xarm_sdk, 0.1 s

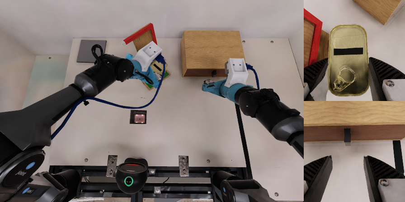R 370 -284 63, 57 -1 -82, -1 -100 0, 48. L 416 -28 70, 40 -42 -82, -73 -69 0, 53. Camera 142 -26 585, 28 1 -96, 0 -100 -1
right.set_servo_cartesian([370.0, -283.5, 63.3, 179.7, -34.8, -0.4])
right.set_gripper_position(433)
left.set_servo_cartesian([416.5, -28.0, 70.3, -179.9, -35.1, -46.7])
left.set_gripper_position(480)

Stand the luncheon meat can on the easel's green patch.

right.set_servo_cartesian([369.9, -283.6, 63.4, 179.6, -34.8, -0.3])
right.set_gripper_position(435)
left.set_servo_cartesian([415.3, -27.1, 52.3, -179.5, -35.1, -47.2])
left.set_gripper_position(367)
